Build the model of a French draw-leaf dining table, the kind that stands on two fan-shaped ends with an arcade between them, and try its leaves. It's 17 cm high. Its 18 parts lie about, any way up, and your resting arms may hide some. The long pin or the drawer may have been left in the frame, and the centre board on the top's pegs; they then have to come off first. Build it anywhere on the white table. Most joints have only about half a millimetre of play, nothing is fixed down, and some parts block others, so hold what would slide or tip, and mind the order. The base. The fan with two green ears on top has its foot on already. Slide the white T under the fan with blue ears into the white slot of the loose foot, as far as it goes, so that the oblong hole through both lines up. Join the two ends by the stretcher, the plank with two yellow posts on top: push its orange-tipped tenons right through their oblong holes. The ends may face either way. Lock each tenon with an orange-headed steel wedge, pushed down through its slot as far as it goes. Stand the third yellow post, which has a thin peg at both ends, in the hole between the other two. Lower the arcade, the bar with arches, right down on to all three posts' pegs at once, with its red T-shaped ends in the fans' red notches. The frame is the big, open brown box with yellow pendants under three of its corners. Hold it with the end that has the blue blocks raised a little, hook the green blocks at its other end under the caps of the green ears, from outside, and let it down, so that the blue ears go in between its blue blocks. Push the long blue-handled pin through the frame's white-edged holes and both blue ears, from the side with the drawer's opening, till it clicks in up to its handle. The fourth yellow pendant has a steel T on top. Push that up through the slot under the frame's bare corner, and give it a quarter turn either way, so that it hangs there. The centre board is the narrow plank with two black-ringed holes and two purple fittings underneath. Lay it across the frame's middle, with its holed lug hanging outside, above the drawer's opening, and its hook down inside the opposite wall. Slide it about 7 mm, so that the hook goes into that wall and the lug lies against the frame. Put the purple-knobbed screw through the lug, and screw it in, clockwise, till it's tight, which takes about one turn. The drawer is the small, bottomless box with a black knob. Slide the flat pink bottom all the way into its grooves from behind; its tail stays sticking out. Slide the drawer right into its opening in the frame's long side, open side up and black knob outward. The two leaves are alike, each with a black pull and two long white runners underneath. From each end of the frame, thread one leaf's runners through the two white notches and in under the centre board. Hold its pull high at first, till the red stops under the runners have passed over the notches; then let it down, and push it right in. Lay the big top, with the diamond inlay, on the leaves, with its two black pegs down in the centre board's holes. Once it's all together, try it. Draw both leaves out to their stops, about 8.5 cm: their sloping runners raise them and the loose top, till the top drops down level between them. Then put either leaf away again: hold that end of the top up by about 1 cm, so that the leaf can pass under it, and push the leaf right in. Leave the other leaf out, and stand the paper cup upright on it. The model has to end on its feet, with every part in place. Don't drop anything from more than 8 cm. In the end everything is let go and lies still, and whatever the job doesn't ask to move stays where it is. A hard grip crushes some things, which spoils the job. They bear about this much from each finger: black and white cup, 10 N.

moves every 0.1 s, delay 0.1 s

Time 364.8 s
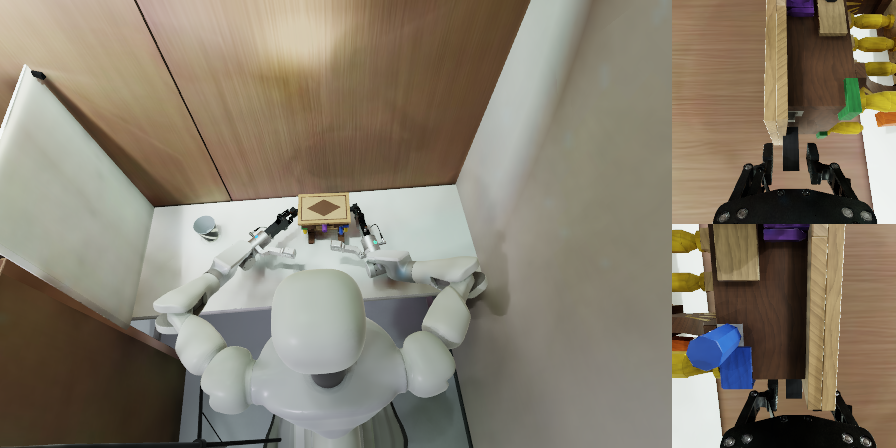C559 R510791439470499595499400499029e584742344 L453792436567500574500600500031e382749324

R498501504 L501501503
R499500502499500500470 L500501502500501500469
R499500500499500500470 L500500501500501500469
R499499501500500500482 L499499501501500500481
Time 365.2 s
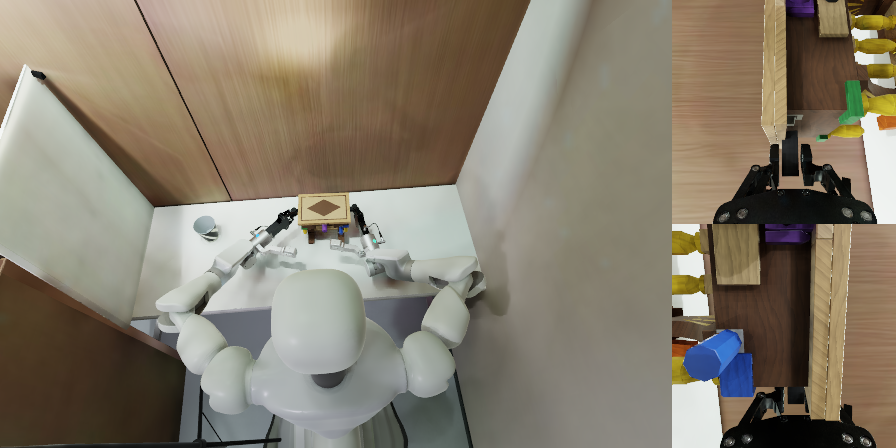C559 R510791440470500595499400500016e583742344 L453792437568500573500600500017e383750325

R500500500500500500487 L499500500500500500487
R500500500500500500487 L499500500500500500487
R500500500500500500487 L499500500500500500487
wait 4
R507499500 L492499500
R515499500 L484499500
R520498501 L480498501
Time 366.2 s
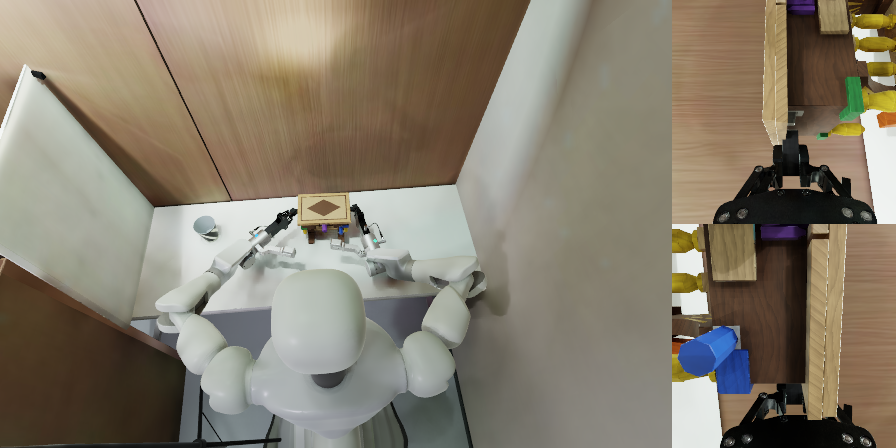C559 R511791440469500595500400500014e584742344 L452792437568500573500600500014e383749325

R521498501 L479498501
R521498501 L479498501
R520498501 L479498502
R520498500 L479498502
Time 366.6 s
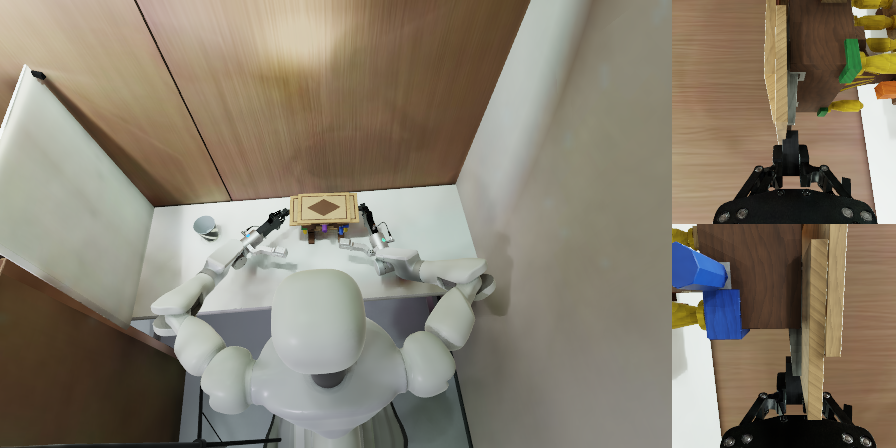C559 R519790440469500595500400500014e589740341 L444791437568500573501600500014e381749323

R520498500 L479498501
R513499501 L486499501
R511499501 L488499501
R512499500e508503492 L487499501
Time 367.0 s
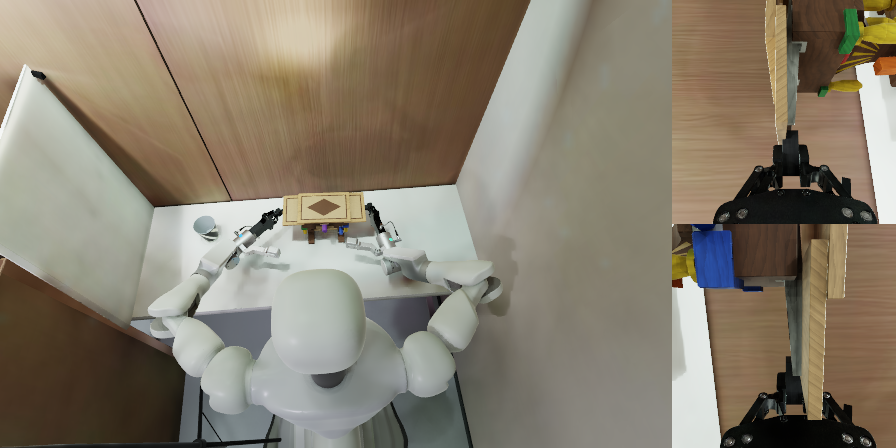C559 R524790441470500595500400500014e592739339 L439791437568500573501600500014e379748322

R514499501e509503492 L486499502
R509500500 L491499502
R507500500 L492499501
R507500500 L492499501
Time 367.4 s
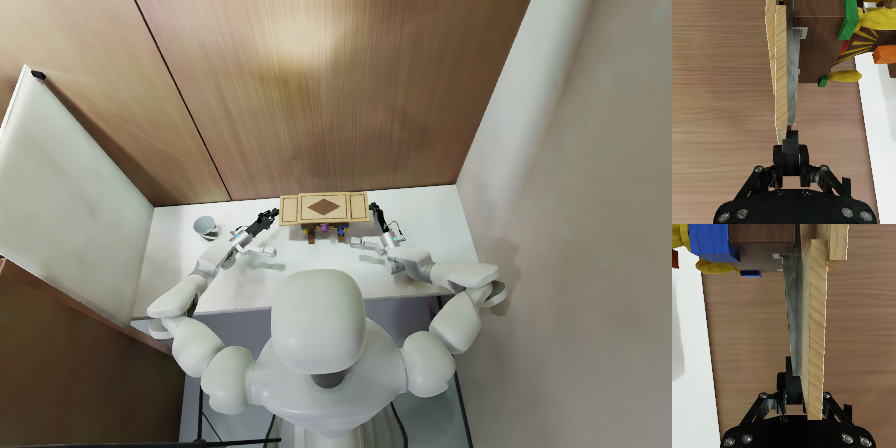C559 R528790441469500595500400500014e594739337 L435791436568500573501600500014e379748321

R508500501 L491499501
R508499501 L491499501
R508499501 L491499501
R508499500 L492499501
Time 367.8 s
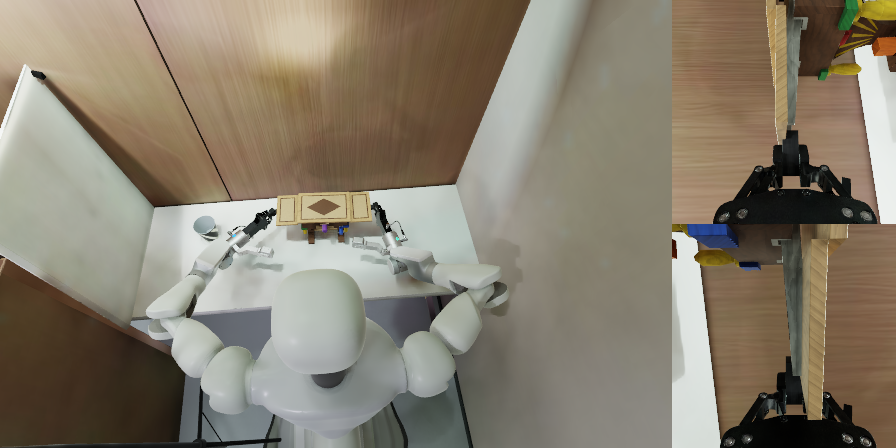C559 R530789441469500595500400500014e595739336 L432790436568500573501600500014e378748321

R506500500 L495499501
R504500501 L495499501
R504500501 L495499501
R504500501 L495499502
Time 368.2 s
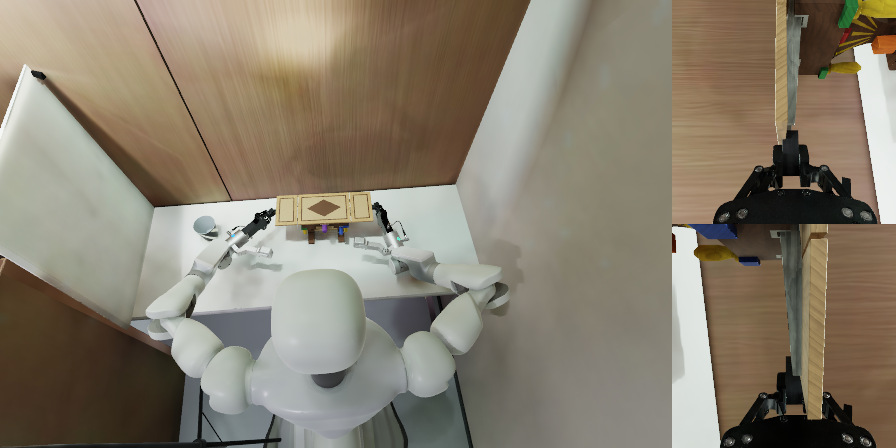C559 R531789441469500595500400500014e596738335 L432790436569500573501600500014e378748321

R504500501 L495499502
R504500501 L495500502
R504500501 L496500502
R504500501 L496500501
R504500501 L496500502
R504500501 L496500502
R504500501 L496500502
R504500501 L496500502
R504500501 L496500502
R502500500 L497500501
R501500500 L499500500
L499500500500500500517
L498500501500500500517
L499500501500500500514
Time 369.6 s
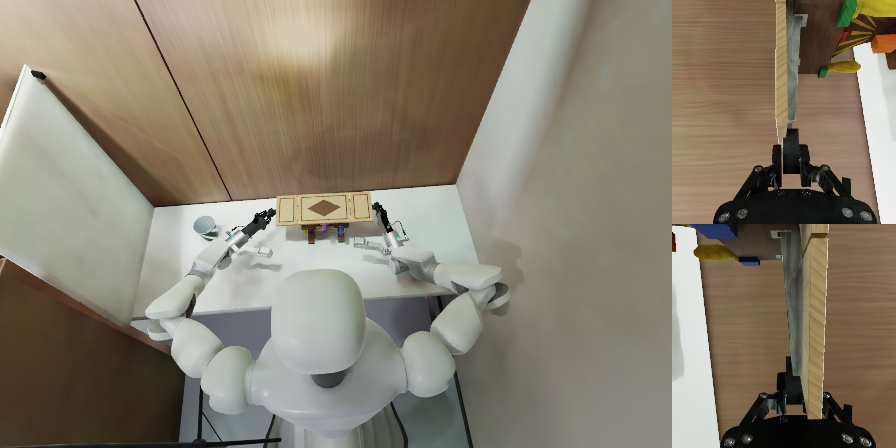C559 R531789441469500595499400500014e596738335 L431790436568500573500600500021e378748320

L503499499
L504499499
L503500499
L502500500
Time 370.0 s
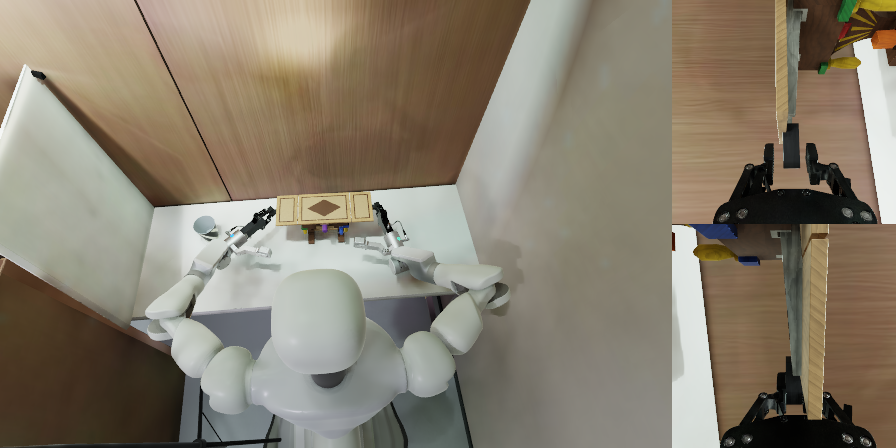C559 R531789441469500595499400500014e596738335 L431790436568500573500600500029e378747320

L500500498
L499500497
L493500493
L489500490
L489500490
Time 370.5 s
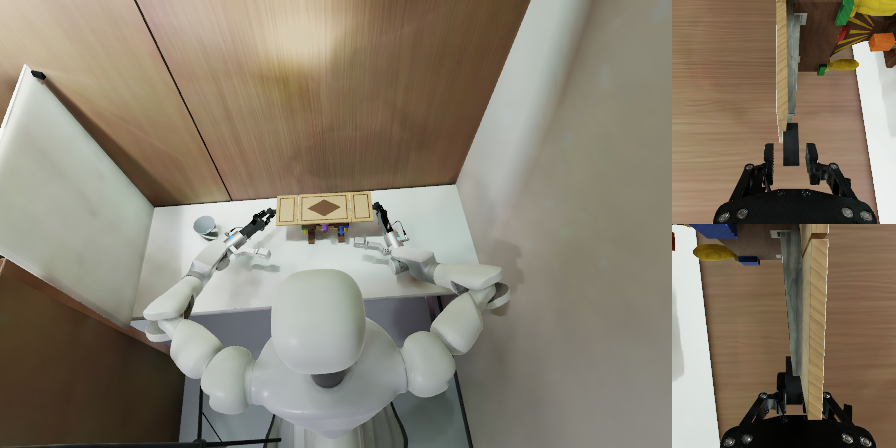C559 R531789441470500595499400500014e596738335 L430790434569500573500600500029e377747319

L495500494
L496500496
L495499495
L494500494
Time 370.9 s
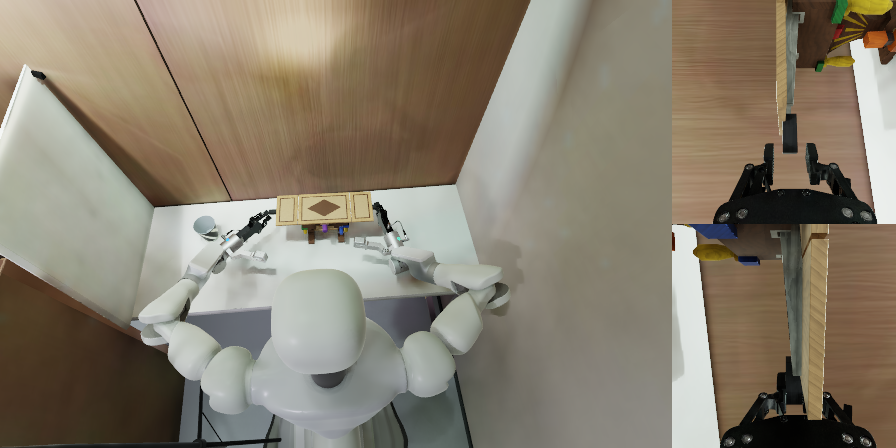C559 R531789441470500595499400500014e596738335 L427790432569500573500600500029e375746317

L494500494
L494500494
L495500495
L497500497
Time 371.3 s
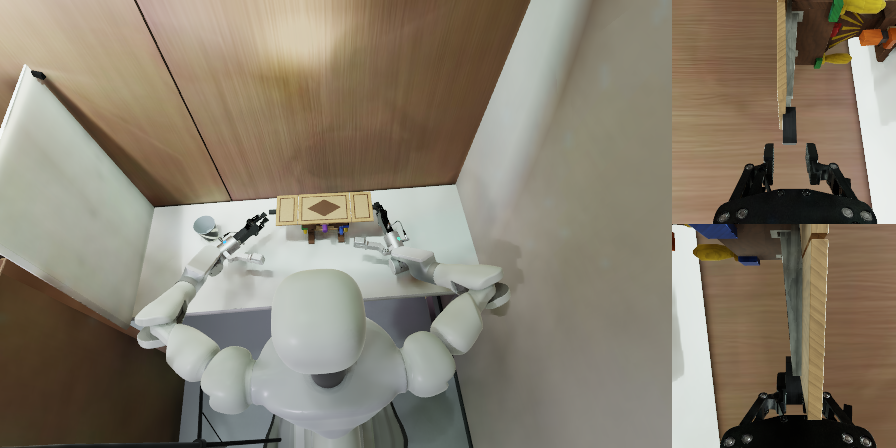C559 R531789441470500595499400500014e596738335 L425790429568500573500600500029e373746315

hold
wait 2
L503499485500497500494
L507499471500494500494
L509499464500493500495
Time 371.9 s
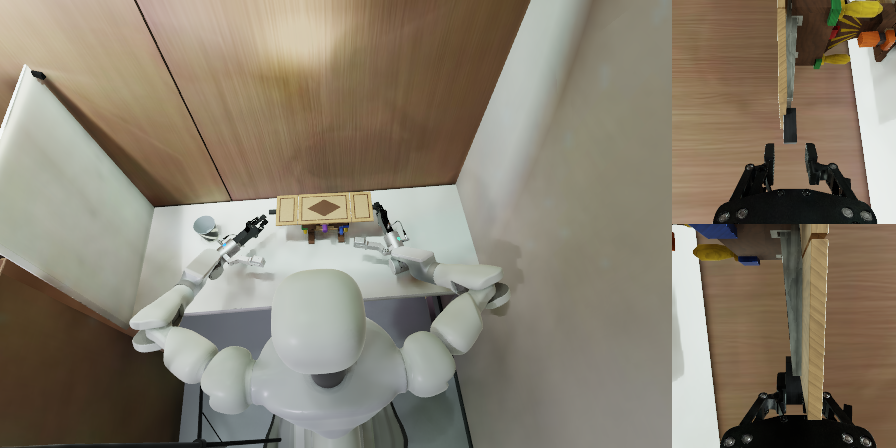C559 R531789441470500595499400500014e596738335 L425790425566500575500600500027e371745311

L507500475500496500500
L516502481499495500500
L525501482499492500500
L533500477499492499500
